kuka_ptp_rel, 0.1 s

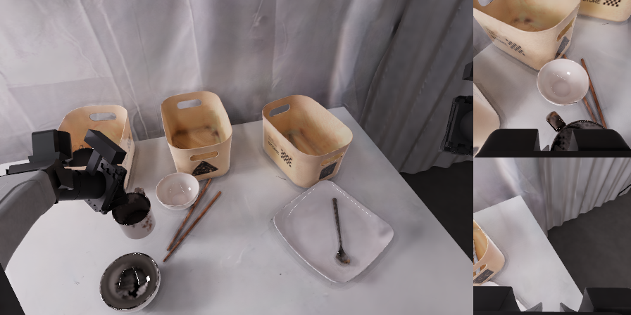R joints -31 76 78 -44 0 0, 298 -472 258, 63 -38 -67, -52 -85 -1, 21. L joints -3 111 87 -33 35 43, 459 196 122, 43 -60 -68, -83 -56 -3, 5. Camera -24 63 703, 67 -19 -72, -27 -96 0

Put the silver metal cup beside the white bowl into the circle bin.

R: GRIP(21.2)
L: PTP_REL {A1 0.12, A2 -0.91, A3 1.20, A4 0.90, A5 -0.81, A6 -3.41}
L: GRIP(0.0)
